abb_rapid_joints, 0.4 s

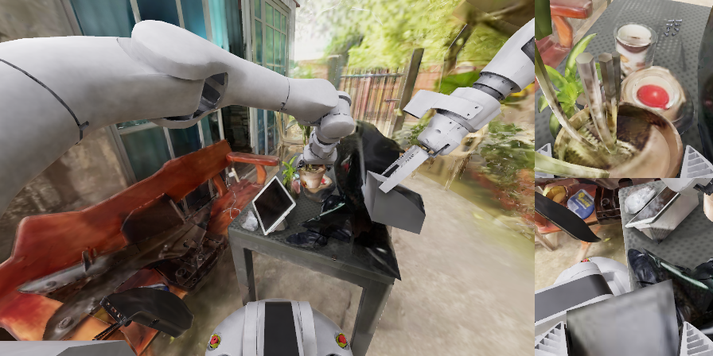R joints 73 -73 -147 -101 58 -49 72, 209 -277 308, 11 52 -85, 86 -48 -17, 94. L joints -27 -6 117 -65 -160 11 56, 456 -146 237, 70 -5 -71, -8 -100 0, 107. Base. Camera -239 23 548, 89 1 -45, 0 -100 -2
T_ROB_R: MoveAbsJ [72.6,-73.1,-147.1,-101.1,57.6,-48.7,72.1], vmax, fine, tool0;
T_ROB_R: g_MoveTo 93.9;
T_ROB_L: MoveAbsJ [-26.7,-6.5,116.8,-64.7,-159.8,10.8,56.0], vmax, fine, tool0;
T_ROB_L: g_MoveTo 106.7;
Set_base [0.0,0.0,0.0];

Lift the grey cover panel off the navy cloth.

T_ROB_R: g_MoveTo 82.9;
T_ROB_L: MoveAbsJ [-21.8,-8.6,119.6,-62.2,-157.2,7.9,53.4], vmax, fine, tool0;
T_ROB_L: g_MoveTo 95.8;
Set_base [-0.2,0.0,0.0];
